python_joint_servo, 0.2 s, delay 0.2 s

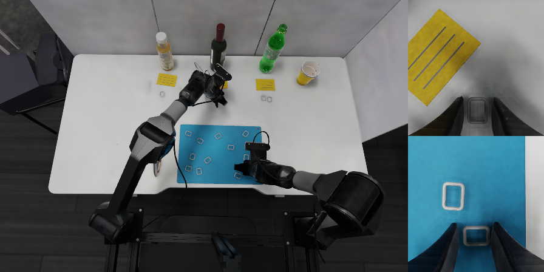R joints 50 102 -35 -35 23 83, 209 -140 16, 26 -1 -97, -6 -100 0, 30. L joints -32 150 -130 -6 52 18, 503 -6 17, 26 -28 -93, -71 -71 2, 25. Camera 40 47 912, 30 -1 -95, 2 -100 1
right.servo_j([0.864, 1.777, -0.604, -0.611, 0.396, 1.457])
right.gripper.move(0.030)
left.servo_j([-0.552, 2.622, -2.272, -0.110, 0.908, 0.314])
left.gripper.move(0.025)

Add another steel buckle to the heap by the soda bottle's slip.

right.servo_j([0.852, 1.786, -0.603, -0.608, 0.402, 1.449])
right.gripper.move(0.016)
left.servo_j([-0.566, 2.492, -2.141, -0.094, 0.903, 0.272])
left.gripper.move(0.026)
